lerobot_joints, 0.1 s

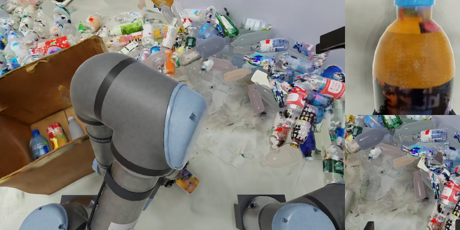R joints -71 -54 -113 -78 83 16, 372 -356 595, 43 0 -90, 2 -100 0, 88. L joints -122 -137 -150 22 75 -82, 164 -31 29, -6 -26 -96, 76 -63 12, 66. Camera 74 6 937, 38 0 -92, 0 -100 0
{"right_j1.pos": -71.3, "right_j2.pos": -54.3, "right_j3.pos": -113.0, "right_j4.pos": -78.4, "right_j5.pos": 82.5, "right_j6.pos": 15.8, "right_grip.pos": 100, "left_j1.pos": -121.6, "left_j2.pos": -137.1, "left_j3.pos": -150.4, "left_j4.pos": 22.4, "left_j5.pos": 75.2, "left_j6.pos": -81.9, "left_grip.pos": 75}

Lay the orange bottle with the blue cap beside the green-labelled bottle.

{"right_j1.pos": -71.3, "right_j2.pos": -54.3, "right_j3.pos": -113.0, "right_j4.pos": -78.4, "right_j5.pos": 82.5, "right_j6.pos": 15.8, "right_grip.pos": 100, "left_j1.pos": -121.5, "left_j2.pos": -132.6, "left_j3.pos": -151.4, "left_j4.pos": 18.9, "left_j5.pos": 75.2, "left_j6.pos": -81.8, "left_grip.pos": 30}
